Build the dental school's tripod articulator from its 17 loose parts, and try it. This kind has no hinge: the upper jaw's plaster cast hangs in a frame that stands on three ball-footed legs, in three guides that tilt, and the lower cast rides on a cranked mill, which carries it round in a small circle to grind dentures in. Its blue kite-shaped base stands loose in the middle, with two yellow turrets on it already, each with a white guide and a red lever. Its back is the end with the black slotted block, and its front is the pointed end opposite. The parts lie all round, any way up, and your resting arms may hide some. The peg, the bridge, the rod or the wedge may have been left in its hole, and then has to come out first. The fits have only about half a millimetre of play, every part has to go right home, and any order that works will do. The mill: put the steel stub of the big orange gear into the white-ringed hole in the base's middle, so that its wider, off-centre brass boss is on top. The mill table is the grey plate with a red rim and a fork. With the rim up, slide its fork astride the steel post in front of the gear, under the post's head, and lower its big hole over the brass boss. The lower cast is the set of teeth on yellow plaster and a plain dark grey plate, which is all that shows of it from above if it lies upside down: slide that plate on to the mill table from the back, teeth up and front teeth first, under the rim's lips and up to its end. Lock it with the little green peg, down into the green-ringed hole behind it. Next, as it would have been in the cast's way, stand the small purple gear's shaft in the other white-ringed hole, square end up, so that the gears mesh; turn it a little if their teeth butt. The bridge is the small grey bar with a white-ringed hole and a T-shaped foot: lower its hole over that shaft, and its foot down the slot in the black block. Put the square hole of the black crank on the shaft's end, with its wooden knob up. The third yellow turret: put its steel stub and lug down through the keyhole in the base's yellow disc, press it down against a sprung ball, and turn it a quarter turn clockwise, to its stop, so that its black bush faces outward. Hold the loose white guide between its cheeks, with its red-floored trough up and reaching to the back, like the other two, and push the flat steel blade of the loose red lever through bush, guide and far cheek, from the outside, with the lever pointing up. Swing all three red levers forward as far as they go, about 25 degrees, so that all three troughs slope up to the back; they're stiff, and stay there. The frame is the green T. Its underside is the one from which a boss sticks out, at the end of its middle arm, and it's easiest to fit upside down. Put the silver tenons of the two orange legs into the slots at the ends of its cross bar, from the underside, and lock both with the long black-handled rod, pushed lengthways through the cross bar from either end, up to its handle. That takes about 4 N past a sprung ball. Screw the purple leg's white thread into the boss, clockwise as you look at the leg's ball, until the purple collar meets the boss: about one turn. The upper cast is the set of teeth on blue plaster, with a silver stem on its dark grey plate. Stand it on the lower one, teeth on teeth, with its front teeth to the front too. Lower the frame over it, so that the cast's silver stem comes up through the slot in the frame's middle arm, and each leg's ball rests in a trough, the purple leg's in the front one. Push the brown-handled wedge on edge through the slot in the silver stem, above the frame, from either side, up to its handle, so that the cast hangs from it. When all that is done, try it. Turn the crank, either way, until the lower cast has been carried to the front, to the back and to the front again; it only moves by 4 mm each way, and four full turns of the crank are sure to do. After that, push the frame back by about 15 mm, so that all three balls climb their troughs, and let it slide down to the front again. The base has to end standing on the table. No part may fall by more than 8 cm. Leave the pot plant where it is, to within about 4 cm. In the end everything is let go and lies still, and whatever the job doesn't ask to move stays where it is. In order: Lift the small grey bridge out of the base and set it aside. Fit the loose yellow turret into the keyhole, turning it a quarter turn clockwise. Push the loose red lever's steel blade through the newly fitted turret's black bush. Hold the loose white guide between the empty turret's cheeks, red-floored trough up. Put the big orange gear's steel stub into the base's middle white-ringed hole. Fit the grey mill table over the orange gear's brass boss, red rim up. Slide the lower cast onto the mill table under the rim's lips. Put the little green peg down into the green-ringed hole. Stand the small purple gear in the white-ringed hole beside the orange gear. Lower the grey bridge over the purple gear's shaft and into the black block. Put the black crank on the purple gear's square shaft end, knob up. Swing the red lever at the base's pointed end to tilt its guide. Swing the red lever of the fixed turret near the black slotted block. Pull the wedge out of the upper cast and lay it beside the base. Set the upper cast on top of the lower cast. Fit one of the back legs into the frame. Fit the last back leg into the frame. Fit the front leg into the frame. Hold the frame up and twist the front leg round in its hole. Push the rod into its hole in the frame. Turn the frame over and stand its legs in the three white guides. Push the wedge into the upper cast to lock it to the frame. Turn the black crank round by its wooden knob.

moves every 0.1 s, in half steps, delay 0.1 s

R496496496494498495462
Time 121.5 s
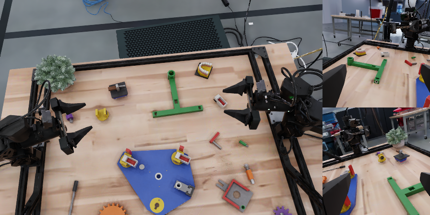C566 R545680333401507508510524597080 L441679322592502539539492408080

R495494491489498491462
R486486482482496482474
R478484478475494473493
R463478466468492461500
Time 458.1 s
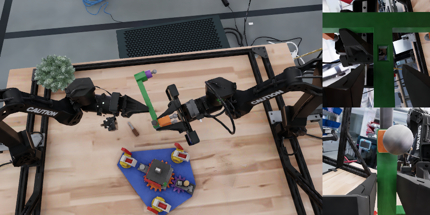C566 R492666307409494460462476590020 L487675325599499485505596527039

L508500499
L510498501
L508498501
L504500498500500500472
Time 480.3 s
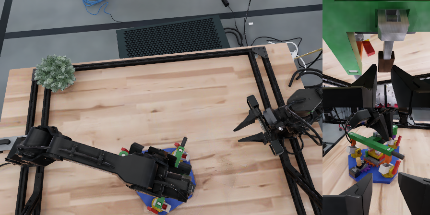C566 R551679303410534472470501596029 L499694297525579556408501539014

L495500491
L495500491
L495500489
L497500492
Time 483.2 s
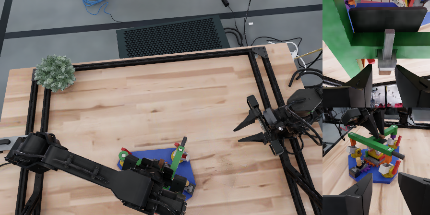C566 R551679303410534472470501596029 L496694289525579556408501539023

L502500504
hold
hold
hold
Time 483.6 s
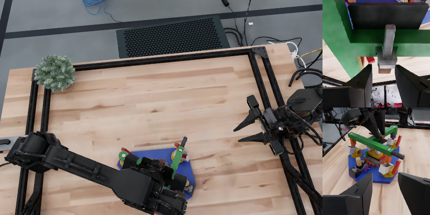C566 R551679303410534472470501596029 L496694290525579556408502539023

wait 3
R496498498497504494505 L496494496
R492498497493508485505 L495486491
R479492492487516471500 L492472483498498500500
R469490487484522460500 L488462477
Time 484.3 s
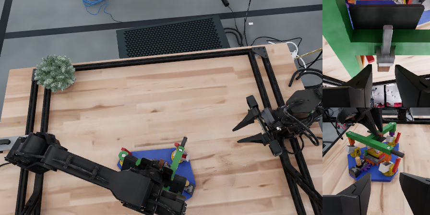C566 R550679303412540474474506597033 L495692288525579556408502538023

R449496471487534454500 L480452478491492491500
R436504459491542451500 L471448485485486484500
R426518440498544458500 L464448498474474475500
R425532428504544464500 L457450510469466469500
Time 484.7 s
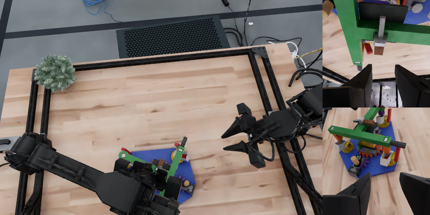C566 R539680296426566491502517599033 L491683285527581553406511531023

R430546417510540477500 L448458517461462466500
R438556413514538485500 L443462522457460464500
R456558421513530493500 L439468522457460464500
R467554432512522497500 L438474520457458466500
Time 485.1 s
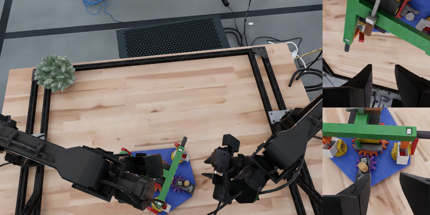C566 R526691280438577515531506595033 L480674288535585539408538499023

R481540454510514501500 L434482517455458467500
R487526469508510501500 L432488515453460467500
R495512485 L432498513451462467500
R498504496 L433502511451462469500
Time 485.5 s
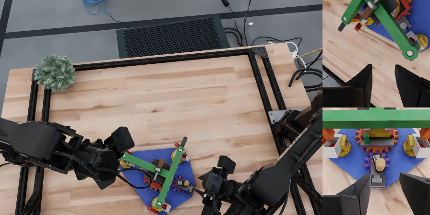C566 R522698272440576526540500592033 L467670291546585524425552460023

L433512507449464471500
L433516505449464471500
L435528504446466472500
L440532500445466472500
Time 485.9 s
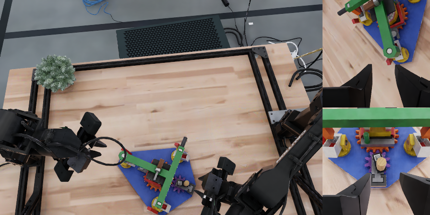C566 R522699272440576527540499591033 L454672293560580509451546425023

L444542496444468474500
L448546493442470474500
L459548492448476479500
L469544491454482481500
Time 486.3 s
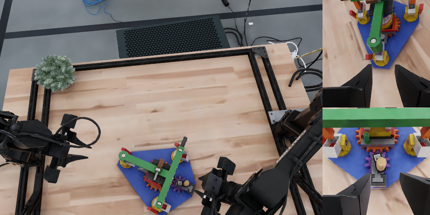C566 R522699272440576527540499591033 L443680292573568496477519404023

L481532492467488487500
L488524495477492492500
L494510497490496497500
hold
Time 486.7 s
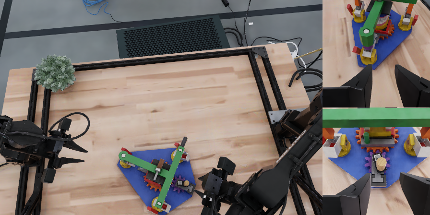C566 R522699272440576527540499591033 L439685291579560489486500401023

hold
hold
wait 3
R496504502
R492510501
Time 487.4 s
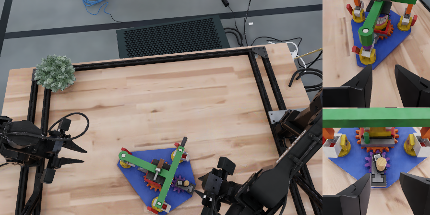C566 R522699272440575527540500591033 L439685291580559489486499401023

R490516503
R487518505
R487518505
R492512503
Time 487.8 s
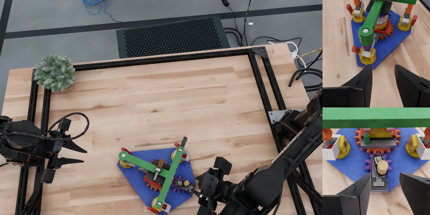C566 R519701272440575527541500591033 L439685291580559489486499401023

R494512503
R492512503500500500500
R492514503
R494512503
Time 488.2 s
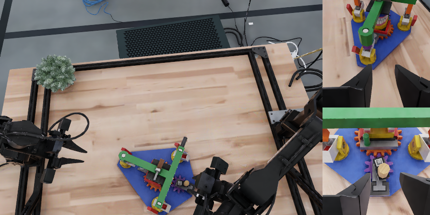C566 R518704273440575527541500591033 L439685291580559489486499401023

R494510503
R494510501
R494510503
R496508502
